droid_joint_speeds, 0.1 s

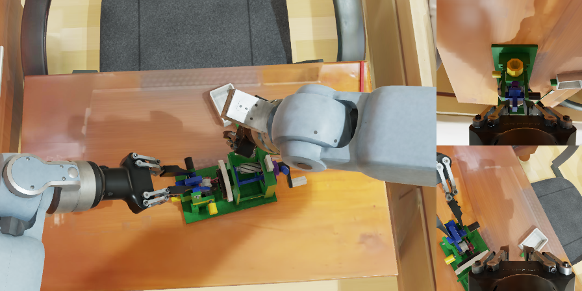R joints 11 49 -77 105 64 -41 15, 447 -38 138, 35 30 -89, 89 -40 21, 24. L joints 63 -75 -25 -95 -159 -8 -75, 363 34 114, 15 -78 -60, 98 19 0, 24. Camera 102 -2 1099, 31 -2 -95, -5 -100 0

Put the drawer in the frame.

[0.01, 0.18, -0.01, -0.17, 1.06, 0.07, 0.70, 0.77, 0.00, 0.00, 0.00, 0.00, 0.00, 0.00, 0.00, 0.77]
